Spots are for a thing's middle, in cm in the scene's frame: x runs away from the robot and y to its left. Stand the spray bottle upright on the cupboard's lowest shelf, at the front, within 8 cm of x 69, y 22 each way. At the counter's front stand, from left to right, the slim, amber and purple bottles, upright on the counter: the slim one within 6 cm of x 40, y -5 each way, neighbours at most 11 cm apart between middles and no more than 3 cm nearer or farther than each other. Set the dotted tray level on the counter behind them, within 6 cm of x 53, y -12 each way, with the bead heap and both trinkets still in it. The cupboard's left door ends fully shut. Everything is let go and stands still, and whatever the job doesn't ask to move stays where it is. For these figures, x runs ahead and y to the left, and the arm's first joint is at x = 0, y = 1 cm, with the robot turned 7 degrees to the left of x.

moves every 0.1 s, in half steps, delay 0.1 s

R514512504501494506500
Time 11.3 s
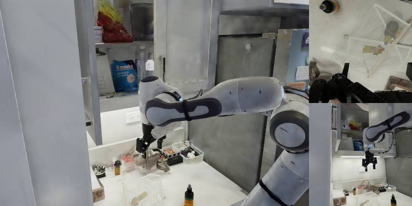C518 R499632485502599517428513432088e600562410

R525524510503488510500
R552546516505476521500
R574560517506466529500
R600576519509458538500
R617584517510452544500
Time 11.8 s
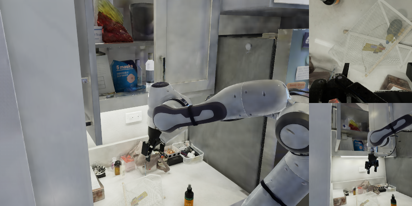C518 R504639490492598518435508424088e606563407

R625592514511448548500
R626594510513446550500
R620596507513446550500
R613594504513444552500
R600588505513446550500
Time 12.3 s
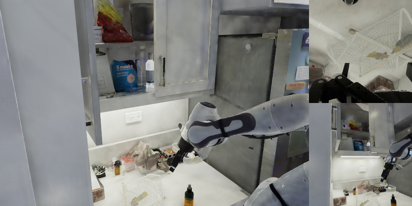C518 R527658498461591515461499408088e627569402

R592582505513446550500
R572566504513452546500
R558554506512458542500
R536534505511468534500
R523520505508476525500
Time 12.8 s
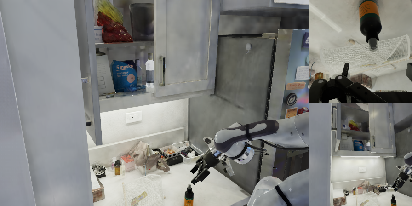C518 R545674501436577505490497401088e646578407

R508506501506484517500
R500496500504490511500
R496490499503492507500
R496488499501494506500
R496488499501496504500
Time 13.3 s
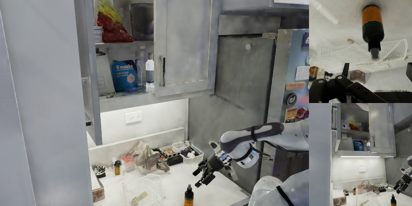C518 R548677501431572502496500400088e651582410

R496488501501496504500
R498490502499496504500
R498492500
R500494502
hold
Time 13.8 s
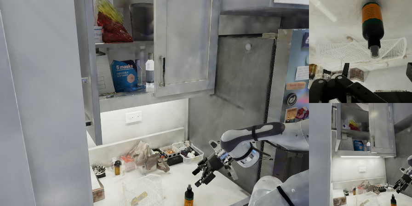C518 R547676501430571501498500400088e651582410

hold
hold
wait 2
R494518499
R488534498
R478560499
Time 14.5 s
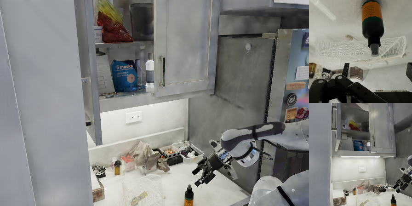C518 R547676501429570500499499400088e652582412

R471582502
R472592500
R476594499503502494500
R488582500505502493500
R497570504505504493500
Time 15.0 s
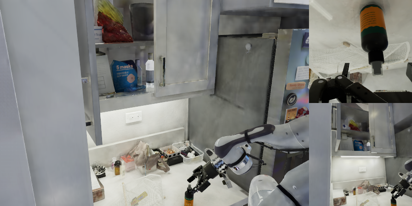C518 R541688500427569498500498400088e652582426

R503556505505504495500
R507546505505504495500
R507532505505504497500
R507520505505504497500
R507512507505504495500
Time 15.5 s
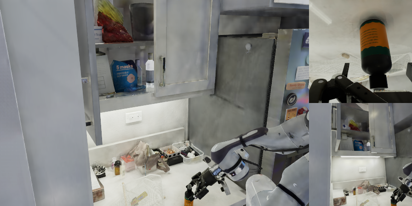C518 R540696500428569498500498400088e651583435

R507510507507504495500
R507508507507504495460
R505510505505502495460
R504510501503502496460
R505508497503500496460
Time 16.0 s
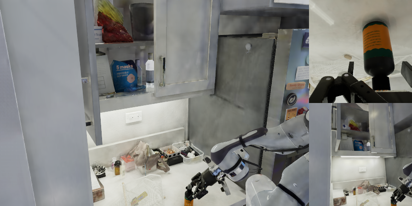C518 R541697501428570500499499400071e651583436

R503506496502500498460e490492501
R502504498500500500460
R500500500500500500460
R500500500500500498460
R500500500500500498460
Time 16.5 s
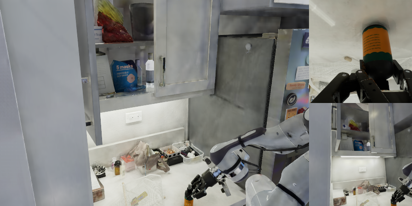C518 R541698501429570501498500400045e650582436

R500500500500500500460
hold
hold
R496478499
R494456501
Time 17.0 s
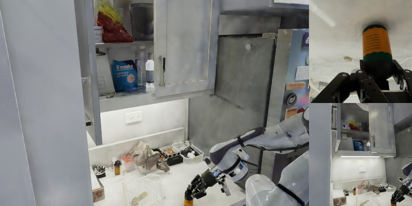C518 R541698501429571501499500400045e649581435

R487414504
R483384504
R469352508496510501490
R456330514495516503490
R428320520497530504490
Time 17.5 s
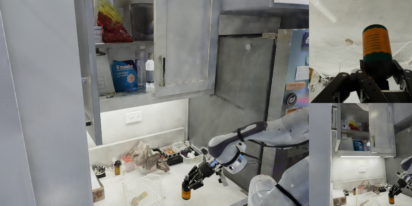C518 R536682502431572503497502400045e646577425

R408320523497540506490
R389330524495552505490
R379340529497560506490
R376350534497564504490
R375358542498568502490
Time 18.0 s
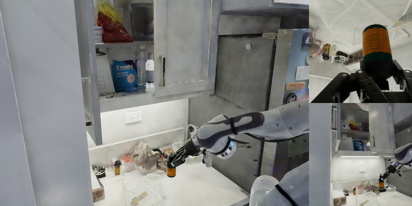C518 R517652504432570521472501404045e638573414

R373360550498570500490
R373358554498570500490
R380348557498566500490
R391340555496562499490
R410322551496556499490
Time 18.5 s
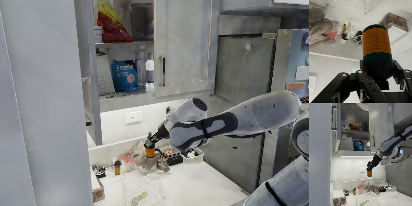C518 R492628507445570545437501422044e612565401

R426304548498554500490
R446290541500548500490
R461284535500544500490
R475280531500538498490
R484280528500534498490
